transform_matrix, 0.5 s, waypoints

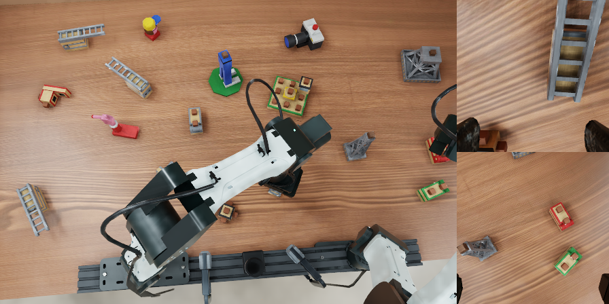R 177 -379 284, 49 -24 -84, -46 -89 -2, 95. L 180 -46 78, -2 5 -100, -46 -89 -4, 64. Camera -4 50 883, 31 -1 -95, -7 -100 -1
right matrix: 0.742 -0.461 0.487 0.177 -0.396 -0.887 -0.238 -0.379 0.542 -0.016 -0.840 0.284; gripper: 0.095
left matrix: 0.887 -0.461 -0.024 0.180 -0.459 -0.887 0.052 -0.046 -0.046 -0.035 -0.998 0.078; gripper: 0.064

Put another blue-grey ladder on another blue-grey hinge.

right matrix: 0.747 -0.477 0.463 0.172 -0.408 -0.879 -0.247 -0.378 0.525 -0.004 -0.851 0.276
left matrix: 0.871 -0.491 0.001 0.186 -0.491 -0.871 0.003 -0.078 0.000 -0.003 -1.000 0.073; gripper: 0.063
